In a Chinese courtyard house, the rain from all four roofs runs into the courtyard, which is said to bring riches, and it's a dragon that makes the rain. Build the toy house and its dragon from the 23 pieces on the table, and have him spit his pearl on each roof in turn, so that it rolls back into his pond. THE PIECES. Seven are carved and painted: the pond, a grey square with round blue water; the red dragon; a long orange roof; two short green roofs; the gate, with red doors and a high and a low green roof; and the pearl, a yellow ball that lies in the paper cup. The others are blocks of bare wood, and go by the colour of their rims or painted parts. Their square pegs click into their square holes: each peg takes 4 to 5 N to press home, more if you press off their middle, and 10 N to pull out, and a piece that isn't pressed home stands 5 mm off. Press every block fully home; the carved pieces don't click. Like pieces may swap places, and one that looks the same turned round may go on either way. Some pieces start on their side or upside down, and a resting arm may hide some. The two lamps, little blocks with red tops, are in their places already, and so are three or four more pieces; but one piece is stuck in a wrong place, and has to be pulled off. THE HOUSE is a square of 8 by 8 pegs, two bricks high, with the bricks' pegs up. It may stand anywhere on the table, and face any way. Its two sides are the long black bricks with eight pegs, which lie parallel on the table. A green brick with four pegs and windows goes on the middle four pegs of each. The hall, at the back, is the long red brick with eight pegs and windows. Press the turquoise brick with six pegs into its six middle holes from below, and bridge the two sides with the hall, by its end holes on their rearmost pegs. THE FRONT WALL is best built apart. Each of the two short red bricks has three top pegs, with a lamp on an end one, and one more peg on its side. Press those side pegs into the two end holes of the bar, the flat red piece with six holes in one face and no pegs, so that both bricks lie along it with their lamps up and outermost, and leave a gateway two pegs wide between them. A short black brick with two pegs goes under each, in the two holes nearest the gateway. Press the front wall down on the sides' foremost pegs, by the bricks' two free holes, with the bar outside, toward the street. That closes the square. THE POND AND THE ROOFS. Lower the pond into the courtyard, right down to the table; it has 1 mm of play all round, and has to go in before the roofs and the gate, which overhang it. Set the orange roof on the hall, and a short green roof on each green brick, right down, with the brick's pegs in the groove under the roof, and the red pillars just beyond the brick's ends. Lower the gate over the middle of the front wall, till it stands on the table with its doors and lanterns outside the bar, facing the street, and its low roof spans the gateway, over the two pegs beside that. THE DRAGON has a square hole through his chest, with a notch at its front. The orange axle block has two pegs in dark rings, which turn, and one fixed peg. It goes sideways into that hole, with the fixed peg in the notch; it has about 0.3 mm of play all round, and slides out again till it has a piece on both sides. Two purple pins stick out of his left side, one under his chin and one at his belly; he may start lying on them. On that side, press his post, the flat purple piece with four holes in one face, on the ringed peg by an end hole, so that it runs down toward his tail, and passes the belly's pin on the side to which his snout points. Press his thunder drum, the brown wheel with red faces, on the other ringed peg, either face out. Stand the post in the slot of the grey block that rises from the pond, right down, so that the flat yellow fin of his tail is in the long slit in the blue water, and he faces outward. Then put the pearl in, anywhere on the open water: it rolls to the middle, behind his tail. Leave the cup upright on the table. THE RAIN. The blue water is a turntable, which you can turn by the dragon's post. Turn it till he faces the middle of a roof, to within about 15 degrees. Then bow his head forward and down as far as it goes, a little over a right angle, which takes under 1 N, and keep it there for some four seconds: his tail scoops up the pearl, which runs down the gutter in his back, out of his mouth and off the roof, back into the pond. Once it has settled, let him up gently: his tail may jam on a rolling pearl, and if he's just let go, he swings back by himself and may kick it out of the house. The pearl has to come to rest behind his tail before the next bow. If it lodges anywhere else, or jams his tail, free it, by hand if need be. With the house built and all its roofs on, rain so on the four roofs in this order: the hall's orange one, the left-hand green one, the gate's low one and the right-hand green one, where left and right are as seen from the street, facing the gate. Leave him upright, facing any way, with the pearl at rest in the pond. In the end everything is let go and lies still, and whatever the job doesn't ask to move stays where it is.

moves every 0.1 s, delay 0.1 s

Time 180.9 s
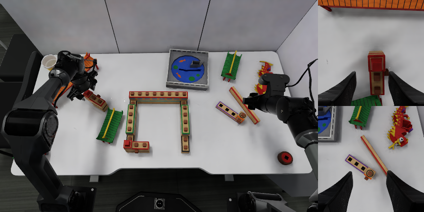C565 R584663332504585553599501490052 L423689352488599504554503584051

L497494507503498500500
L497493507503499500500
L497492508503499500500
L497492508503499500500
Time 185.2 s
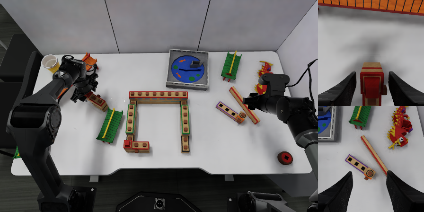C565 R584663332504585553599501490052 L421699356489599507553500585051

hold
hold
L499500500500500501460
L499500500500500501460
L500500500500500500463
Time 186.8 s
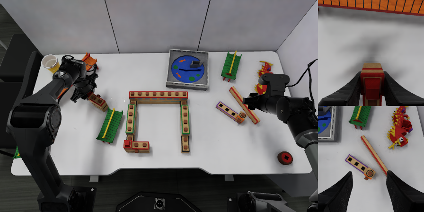C565 R584663332504585553599501490052 L421697356489599508554499584031

L540425510513525500490
L559428506512535500490
L575443497508544501490
L583455490505548502490
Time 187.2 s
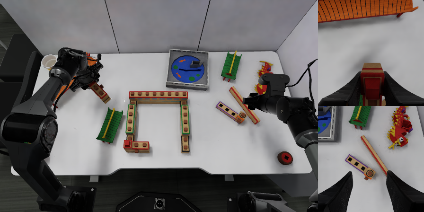C565 R584663332504585553599501490052 L435676359493597524579491561031

L585466482503550503490
L585472477503551503490
L583479471502551503490
L582482468502551503490
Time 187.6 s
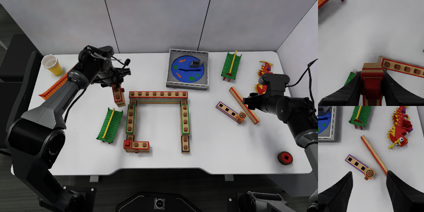C565 R584663332504585553599501490052 L462670352503597525600495508031

L579487462502551503490
L577491457502551503490
L573496451501552503490
L571500448501552503490
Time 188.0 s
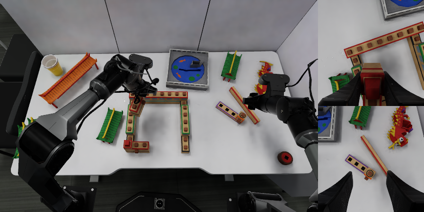C565 R584663332504585553599501490052 L486669339512597522588500452031

L568506443500552503490
L565511439500551504490
L560516436499550504490
L555520433499550504490
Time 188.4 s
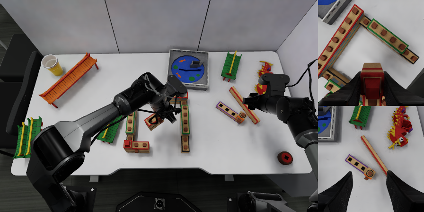C565 R584663332504585553599501490052 L506674321516598512547503412031

L545526439498544504490
L536530446498537504490
L524529464498524503490
L515527478497514502490
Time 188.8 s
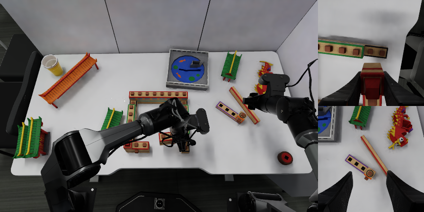C565 R584663332504585553599501490052 L518685303513599503504502400031

L511521489498506500490
L511517494499502499490
L512514495
L512511495
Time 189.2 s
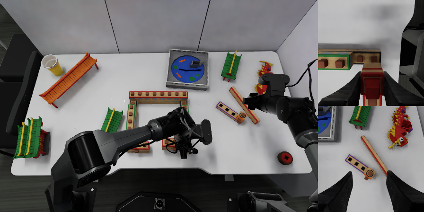C565 R584663332504585553599501490052 L520693302511599501499501400031

L509506496
L507500496
L506496497
L505496496
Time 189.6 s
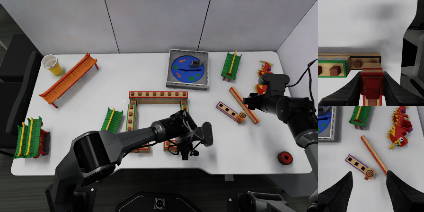C565 R584663332504585553599501490052 L521695301511599501499501400031

L505496496
L505495496
L505496496
L505496496
L505496496
L505495497
L505496496
L504496497
L504496498
L504496498
L504496498
L504496498
L504496498
L504496498
L503496499
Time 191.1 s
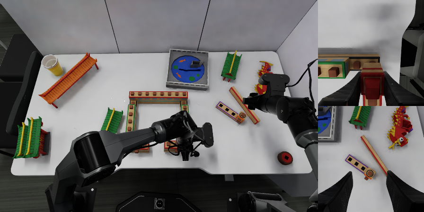C565 R584663332504585553599501490052 L522695300511599500499501400031

L502496500
L502496501
L502496501
L502496501
L502497501
L502496501
L502497501
L502497500
L503498501500500498490
L503499502500500497490
L503498502
L501499502
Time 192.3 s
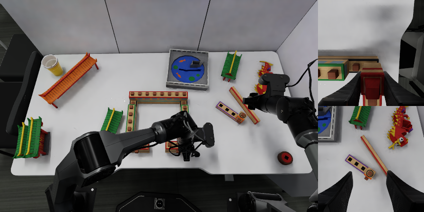C565 R584663332504585553599501490052 L523695300513599500499500400031

L499499502
L499499501
L499499501
L499499502
L499499502
L499499502
L499499501
L499499502
L499499501
L499499501
L499499501
L499499501
L499499501
L499499501
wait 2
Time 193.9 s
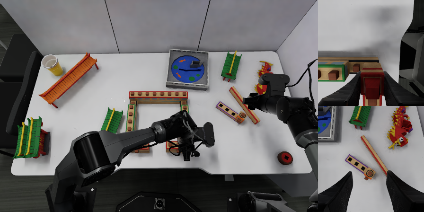C565 R584663332504585553599501490052 L523695300514599500499500400031

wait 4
L500502501
L500504501
L500506501
L500507500
L496512498499500503490
L493518496498500505490
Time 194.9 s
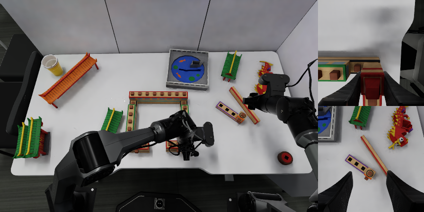C565 R584663332504585553599501490052 L523695301515599501499501400031

L494516497498500505490
L495513497498500504490
L496511498498500503490
L496511498498500503490
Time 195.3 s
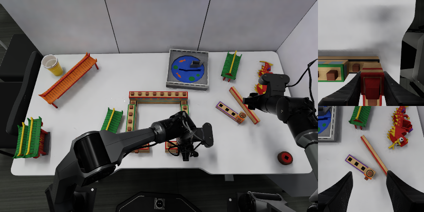C565 R584663332504585553599501490052 L522696301514599500499500400031

L496511498498500503490
L496511498499500504490
L496511498499500504490
L496511498499500503490
L496511498499501503490
L496511498499501503490
L496511498499500503490
L496511498499500503490
L496511498499500503490
L496511498499500503490
L496511498499500503490
L496510498499500503490
L498510497499501503490
L500511496
L501511496
L502511495
L500510496
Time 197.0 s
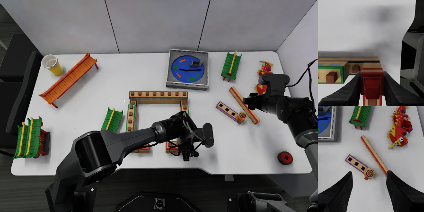C565 R584663332504585553599501490052 L523699300512599499499499400031

L501504496
L500503496
L501502496
L500502496
L500502496
L500502496
L500502496
L500502496
L501502497
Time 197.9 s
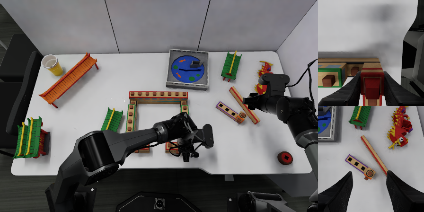C565 R584663332504585553599501490052 L523699300512599499498500400031

L501501497
L501501497
L501501497
L501501497
L491514494499500502490
L482527490497500505490
L477532488496500507490
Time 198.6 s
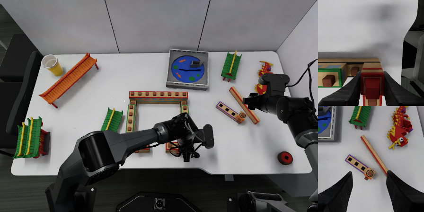C565 R584663332504585553599501490052 L523699300513599501498501400031

L476535487495501510490
L476534487495501510490
L477533487495501510490
L477533487495501510490
